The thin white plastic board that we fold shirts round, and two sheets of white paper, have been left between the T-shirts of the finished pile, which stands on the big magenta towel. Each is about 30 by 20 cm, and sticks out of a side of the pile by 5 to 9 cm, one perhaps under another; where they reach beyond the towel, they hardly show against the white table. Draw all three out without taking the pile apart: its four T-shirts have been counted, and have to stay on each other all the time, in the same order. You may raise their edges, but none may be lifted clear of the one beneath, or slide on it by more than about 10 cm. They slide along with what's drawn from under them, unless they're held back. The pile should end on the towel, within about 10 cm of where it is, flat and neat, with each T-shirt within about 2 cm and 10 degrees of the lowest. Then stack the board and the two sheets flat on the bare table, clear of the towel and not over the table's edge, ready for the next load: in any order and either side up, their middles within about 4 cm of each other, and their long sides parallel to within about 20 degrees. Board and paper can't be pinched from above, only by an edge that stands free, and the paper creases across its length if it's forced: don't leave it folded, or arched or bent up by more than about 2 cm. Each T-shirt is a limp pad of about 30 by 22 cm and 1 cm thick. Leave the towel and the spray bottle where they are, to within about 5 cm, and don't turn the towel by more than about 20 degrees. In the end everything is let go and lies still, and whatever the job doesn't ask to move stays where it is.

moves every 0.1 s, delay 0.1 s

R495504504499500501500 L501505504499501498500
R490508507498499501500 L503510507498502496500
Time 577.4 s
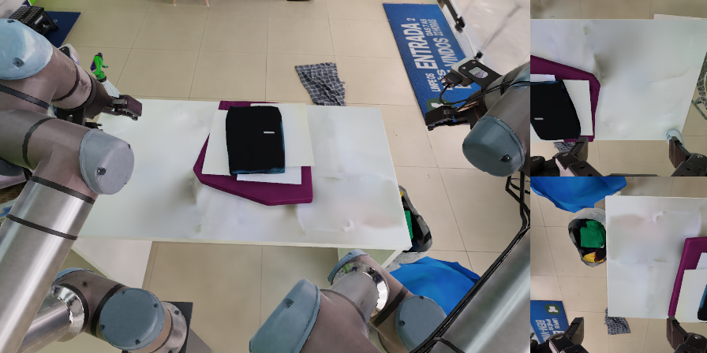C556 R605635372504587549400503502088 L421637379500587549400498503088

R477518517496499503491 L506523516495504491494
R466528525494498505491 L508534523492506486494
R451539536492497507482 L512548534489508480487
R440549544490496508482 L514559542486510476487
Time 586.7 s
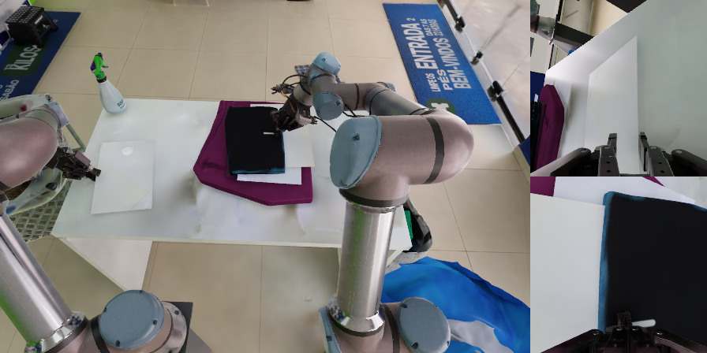C556 R515720439457590497410457494000 L363738405580559488440579491026

hold
hold
hold
hold
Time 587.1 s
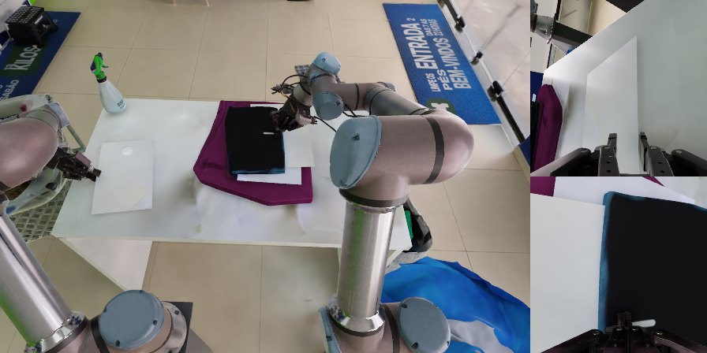C556 R515720439457590497410457494000 L364738405579560489439579491026

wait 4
R500496500 L496500500
R500493500 L493500499
R504487500499500502500 L487498498
R508481501499499505500 L481497497
R517476503498499511514 L483489497
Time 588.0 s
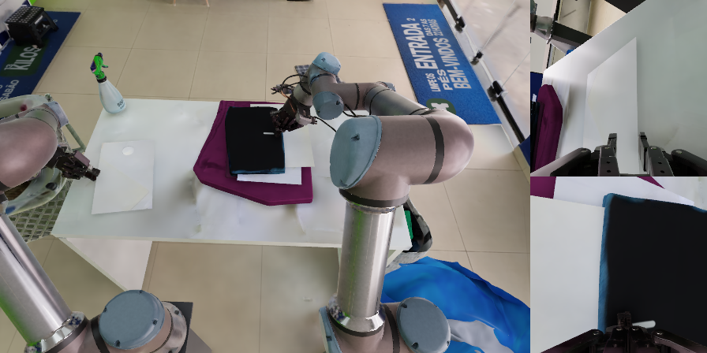C556 R515719439457590496410457494000 L362737405579560489439579492026

R527474505498498516500 L486480498500500501500
R538477506496498523509 L506472503500499502500
R547481507496497529509 L526465509501499504500
R554484507495497533504 L554465517502498506495
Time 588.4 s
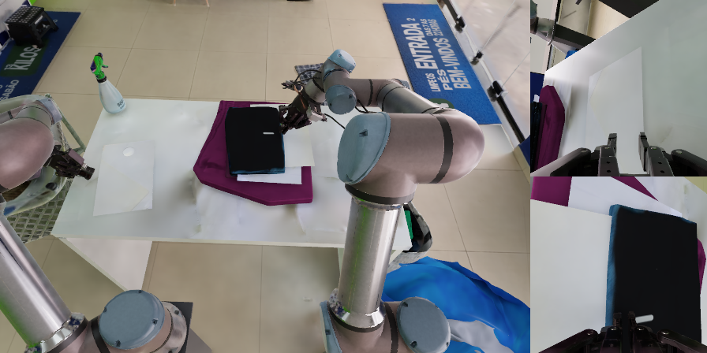C556 R522714439444583492417444494014 L360732405579561489438578491026

R558488508494497536500 L578469523503498508495
R561490508494497537507 L596474527503498509492
R562490508494497538509 L607477529503498510490
R562492509494497537511 L613479530503498511492
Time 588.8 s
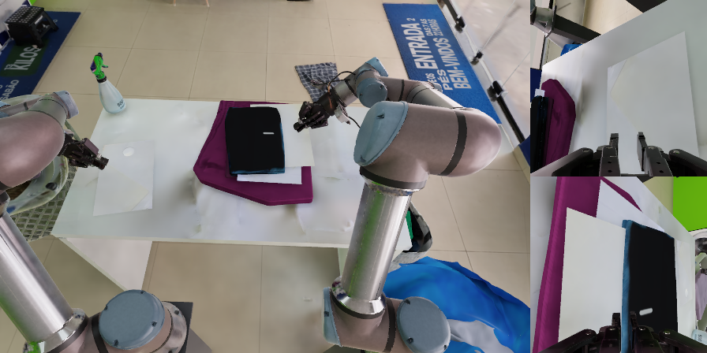C556 R536712440423562486438422495013 L379725411574566491433574492022

R561494509494497536510 L616480531504498511494
R553502508495498532510 L617480531504497511493
R544510507495498528508 L618480531504497511495
R530518505497499522505 L618480531504497511494
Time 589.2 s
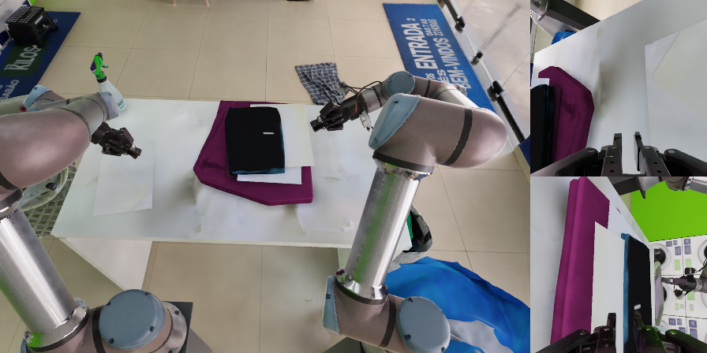C556 R549712441409537481463407498023 L407720418568573495427567493015

R519525504498500516500 L618481531504497510494
R510525503499500510500 L618481531504498511493
R504524502499500505500 L618481531504498511494
R501517502 L618481531504498511493
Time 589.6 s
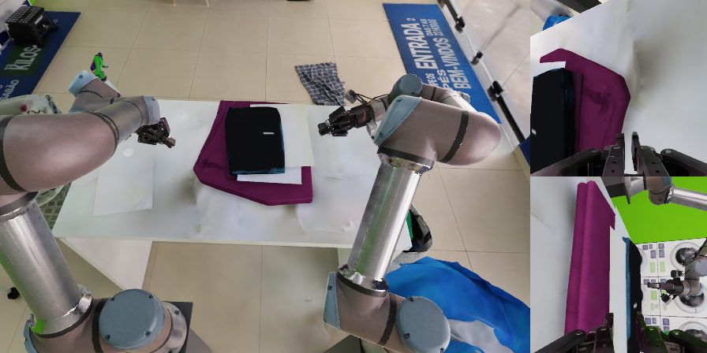C556 R553718442405524479475403500027 L435716426561579498421561494009

R500511502 L617481531504497511493
R500505502 L607490529503497509493
R500502502 L597498526503497508494
L576510521502498506500
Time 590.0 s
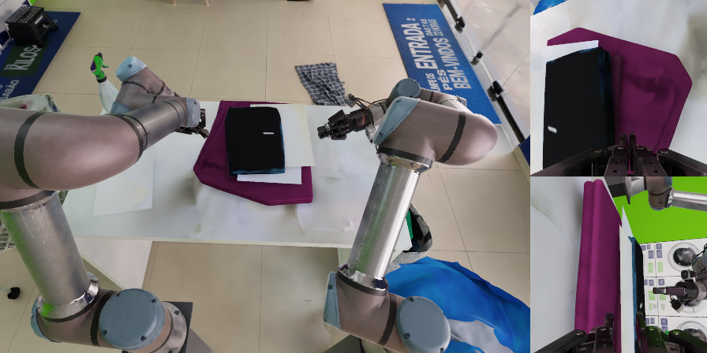C556 R553721442405524479476403500027 L462712433554584502416554494003

L557522516502499505500
L537527510501499503500
L521529506
L511524504
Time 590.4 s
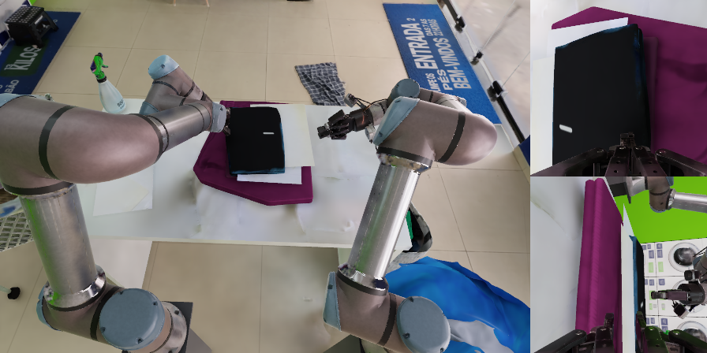C556 R553721442405524479476403500027 L476717436550586504414551494001

L505519501
L502513501
L501508500
L500506500
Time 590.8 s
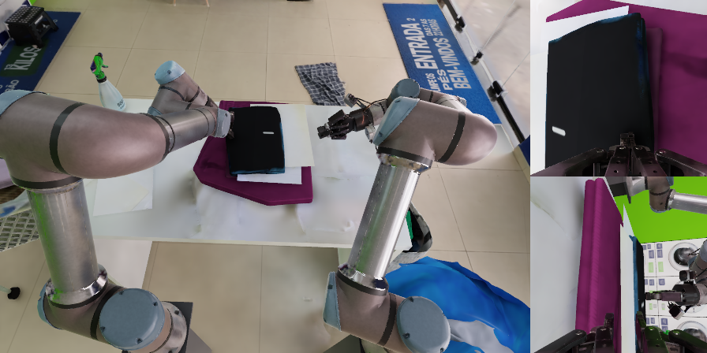C556 R553721442405524479476403500027 L477720437550586504414550494001

L500505499
L500504499
L500504499
L500504499
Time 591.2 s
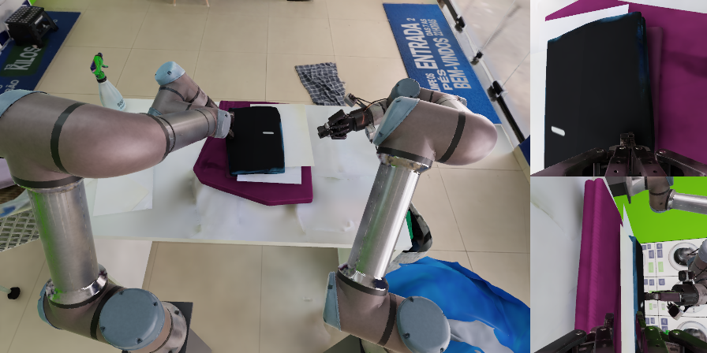C556 R553721442405524479476403500027 L477721437550586505414550494001

L500503499
R497502500 L500504499
R493503500 L500504499
R485504500 L500504499
R477505500500499500500 L500505499
R473505499 L500505499
R471504499 L500505499
R474503499 L500504499
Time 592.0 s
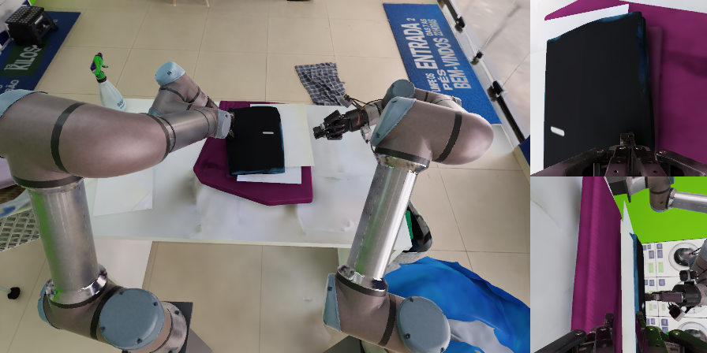C556 R547722442405524479476403500027 L477721437550586505414550494001

R479501499 L500504499
R485499499501500500473 L500504499
R491497500501500500473 L500504499
R495494500500500501473 L500504499
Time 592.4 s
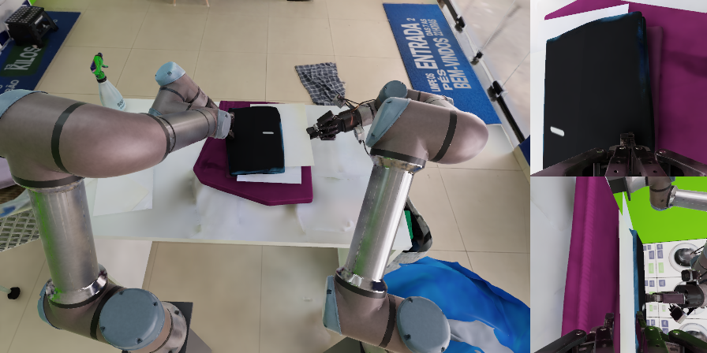C556 R543722442405524479476403500027 L477721437550586505414550494001

R497491500 L500503499
R500486500500500503484 L500503499
R502481501500500504495 L500503499
R510478501500500504500 L500503499
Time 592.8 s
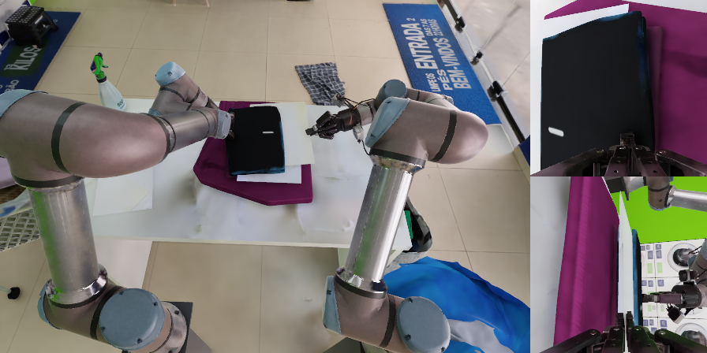C556 R542720442405522478477403500004 L477721437550586505414550494001

R518477502500500504500 L500503499
R533481503500500503497 L500503499
R546486504 L500503499
R560491504 L499503499
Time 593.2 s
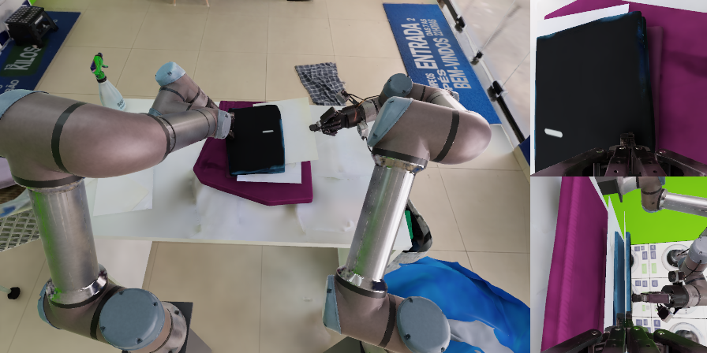C556 R547714442404520478480402500002 L477721437550586505414550494001

R571496505 L499503499
R573497505 L499503499
R572498504 L499503499
R559499503 L499503499
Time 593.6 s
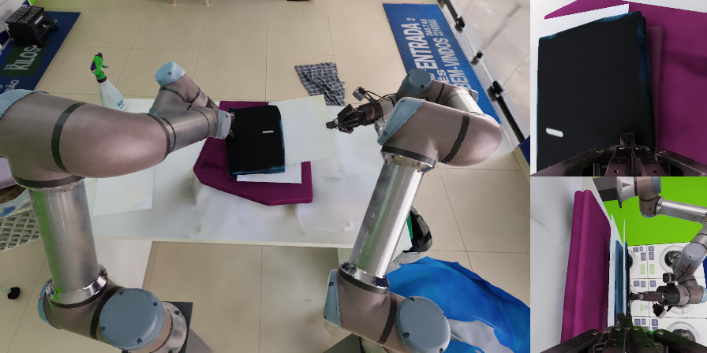C556 R563713443404519478481402500002 L477721437550586505414550494001

R548500503 L499503499
R532501502 L499503499
R520501501 L499503499
R511502501 L500503499
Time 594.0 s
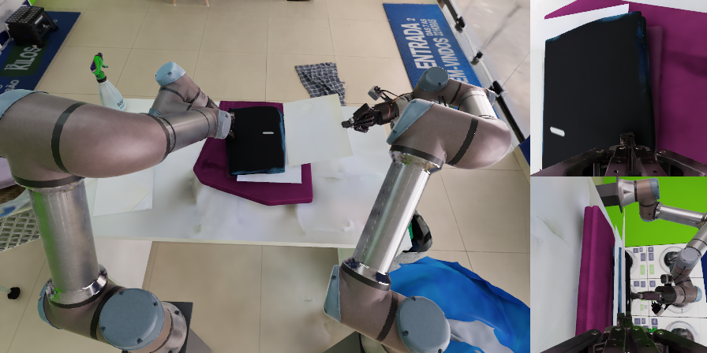C556 R574712443404519478481402500002 L477721437550586505414550494001

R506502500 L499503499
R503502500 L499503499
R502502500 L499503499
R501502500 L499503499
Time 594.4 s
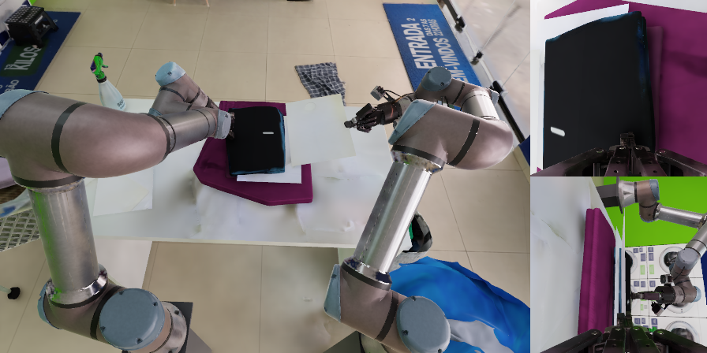C556 R575712443404519478481402500001 L477721437550586505414550494001

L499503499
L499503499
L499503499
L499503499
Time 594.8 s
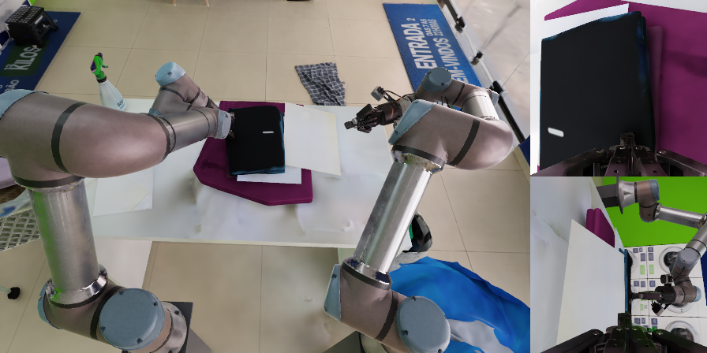C556 R575713443404519478481402500000 L477721437550586505414550494001

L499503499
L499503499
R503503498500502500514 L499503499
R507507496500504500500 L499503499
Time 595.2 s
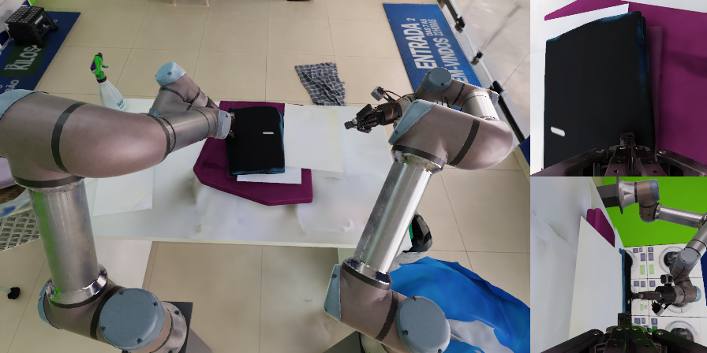C556 R575713443404519478481402500000 L477721437550586505414550494001

R513517493500507499526 L499503499
R517524490500509499526 L499503499
R515532491500509499517 L499503499
R512538492500508499512 L499503499
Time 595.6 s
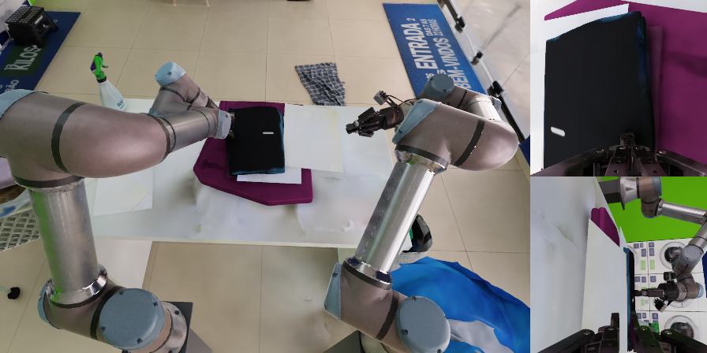C556 R578718442403519484480402501022 L477721437550586505414550494001

R507534494500506499500 L499503499
R504529496500504499500 L499503499
R502520498 L499503499
R500513499 L499503499
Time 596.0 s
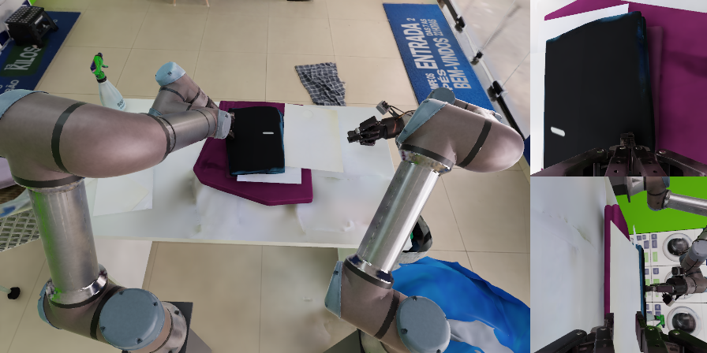C556 R580725440403520488479402502026 L477721437550586505414550494001

R500508499 L499503499
R500504499 L499503499
R500502499 L499503499
L499503499
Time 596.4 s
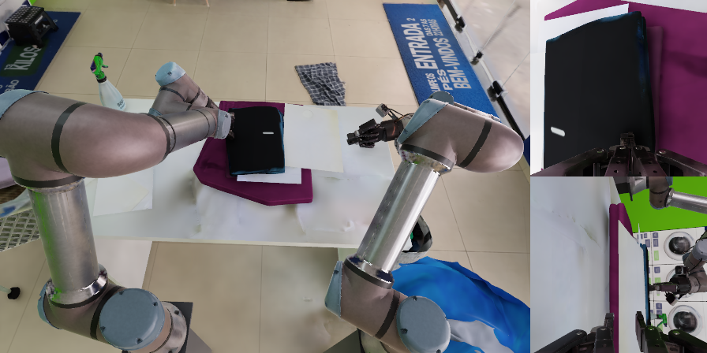C556 R580727440403520489479402502026 L477721437550586505414550494001

L499503499
L499503499
L499503499
L499503499
R496501501 L499503499
R492502501 L499503499
R484503501 L499503499
R477504501 L499503499
R472503501 L499503499
R470501502 L499503499
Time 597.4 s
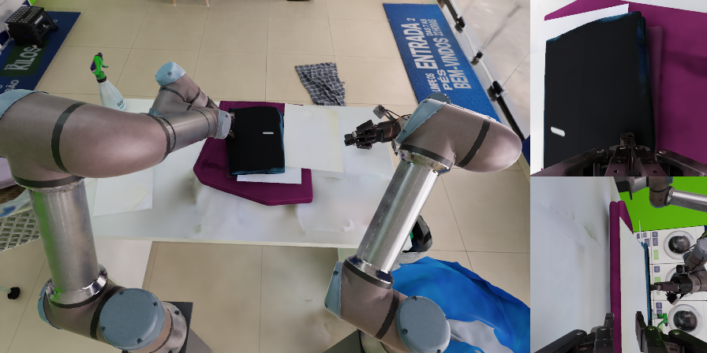C556 R576729440403520489480402503026 L477721437550586504414550494001

R474499502 L499503499
R478498502 L499503499
R485494501501499500490 L500503499
R490490501501499500490 L499503499
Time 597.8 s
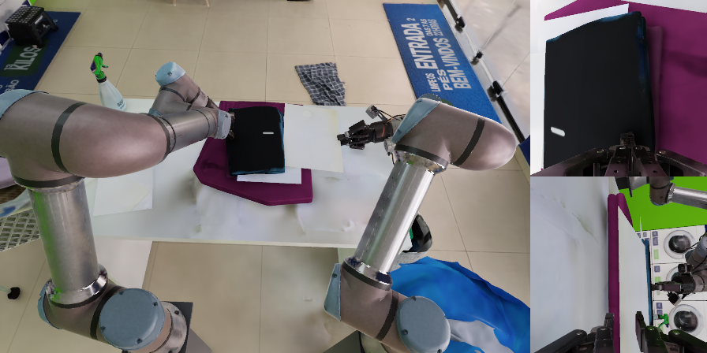C556 R571729441403520489480402503026 L477721437550586504414550494001

R494487500501499500474 L499503499
R496485500501500500474 L499503499
R497479500501500500481 L500503499
R498474501501500500484 L499503499
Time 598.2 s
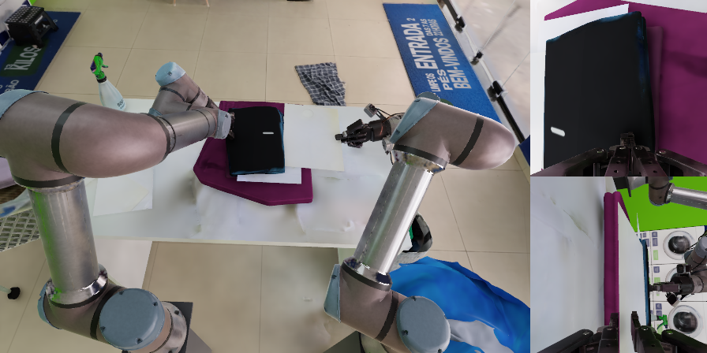C556 R569726441403520489480402502008 L477721437550586504414550494000

R499468500500500500493 L499503499
R501463500500499500493 L499503499
R507463500501499500494 L500503499
R513464500 L500503499
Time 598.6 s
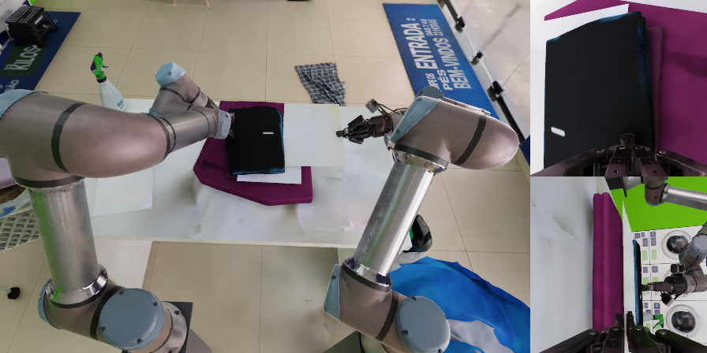C556 R569719441403520489480402503005 L477721437550586504414550494000

R520471500 L500503499
R525478500 L500503499
R523484500 L499503499
R520489499 L499503499
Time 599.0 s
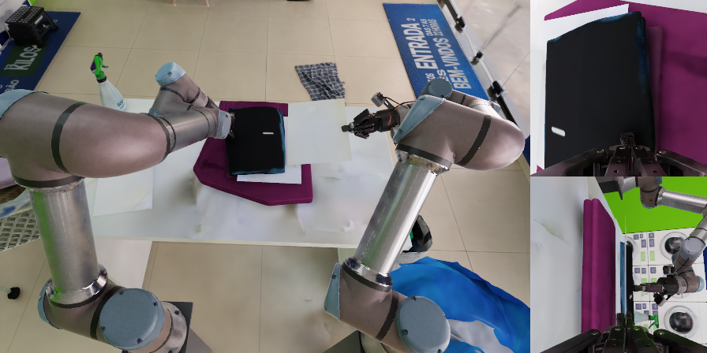C556 R574713440403520488480402502003 L477721437550586504414550494000

R514492499 L499503499
R509495500 L499503499
R505497500 L499503500
R503498500 L499503500
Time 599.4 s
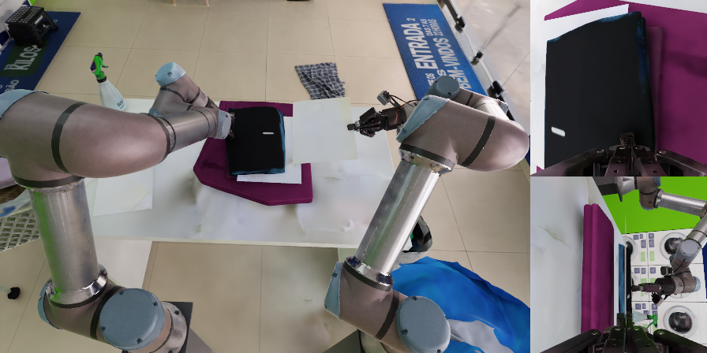C556 R577712440403520488480402502003 L477721437550586504414550494000

R502498500 L499503500
L499503500
L500503500
L500502500
L500502500
L499502500
L499502499
L499502499
L499502499
R498495500 L499499499
R496490500 L499495499
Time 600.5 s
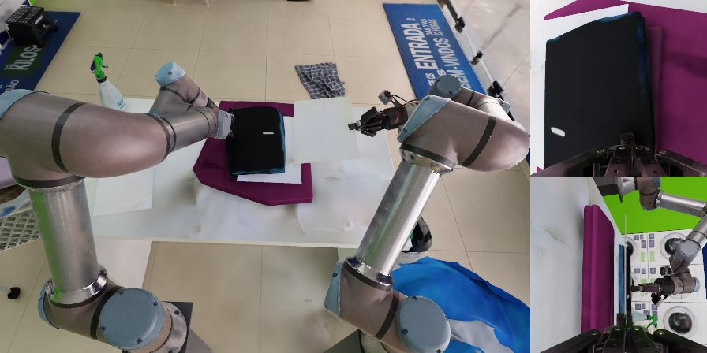C556 R578711440403520488480402501003 L477721437550586504414550494000

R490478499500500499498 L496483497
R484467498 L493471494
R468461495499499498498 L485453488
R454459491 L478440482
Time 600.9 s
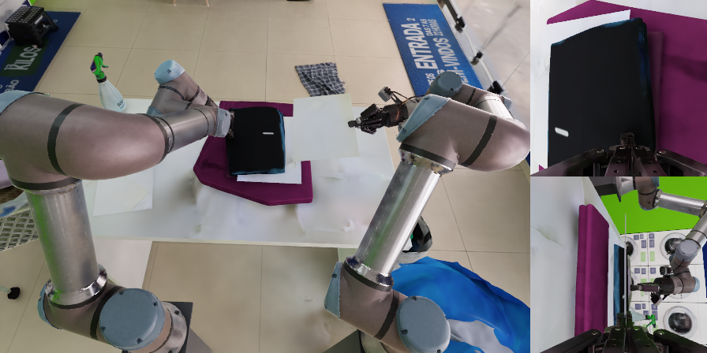C556 R575706440403521488479402501003 L476717435550586504414550493000

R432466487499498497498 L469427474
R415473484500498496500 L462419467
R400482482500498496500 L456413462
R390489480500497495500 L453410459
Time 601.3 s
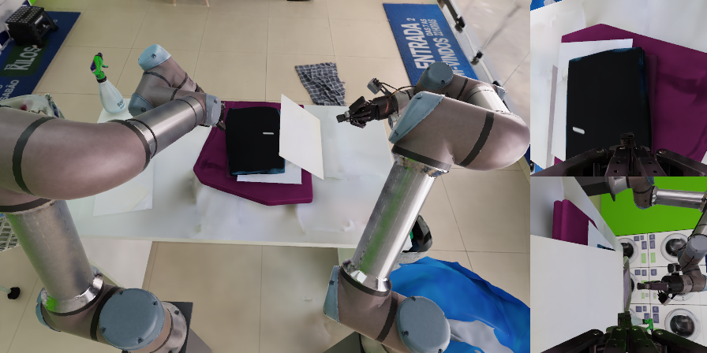C556 R559698438404523487476403501000 L468699429550587504414550493000

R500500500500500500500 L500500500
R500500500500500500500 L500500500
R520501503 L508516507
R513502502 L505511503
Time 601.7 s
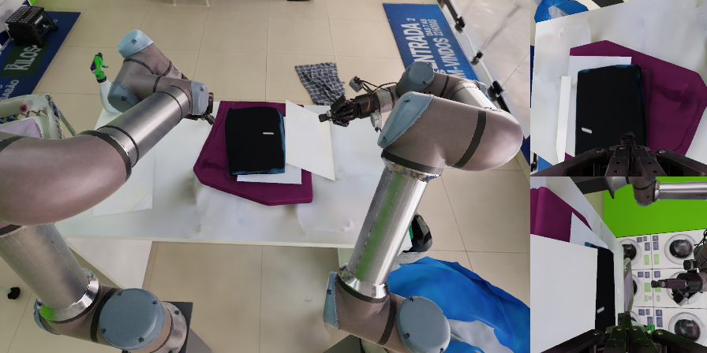C556 R551697436404525486475403501000 L465693427550586504414550493000

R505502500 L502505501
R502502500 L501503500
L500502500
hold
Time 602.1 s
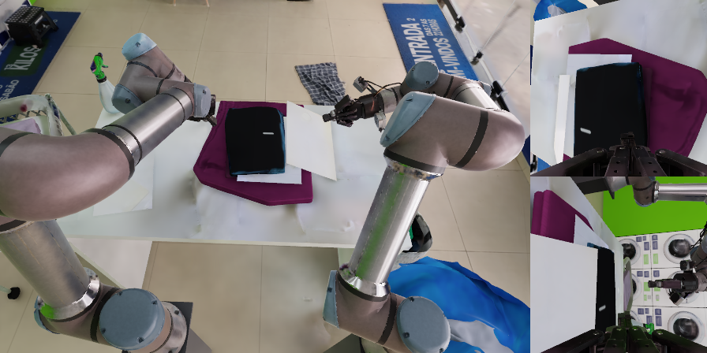C556 R553697437404524486475403501000 L466694427550586504414550493000

hold
hold
hold
hold
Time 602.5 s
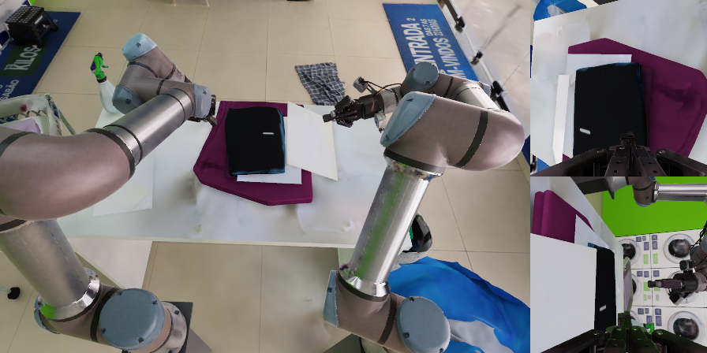C556 R553697437404524486476403501000 L466694427550586504414550493000

hold
hold
R505505501500501498526
R510510502501502495526
R523525504502504490526
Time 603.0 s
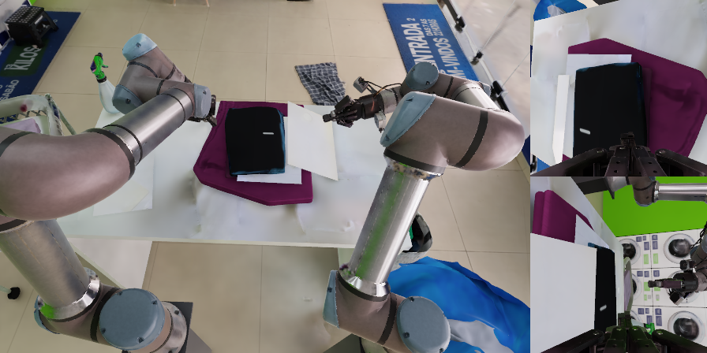C556 R553698437404525487475403501000 L466694427550586504414550493000

R536536506503505485526
R550549508503507479516
R560560510504509475500
R563566511504510473500
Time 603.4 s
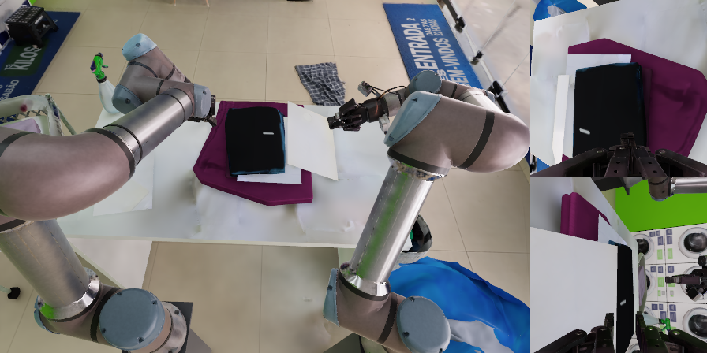C556 R562708438408538491462407501026 L465694427550586504414550493000

R564569511504510473500
R553567510504509477500 L504500502
R542565508503508481500 L507501503
R524559505502505487500 L517504506500501498514
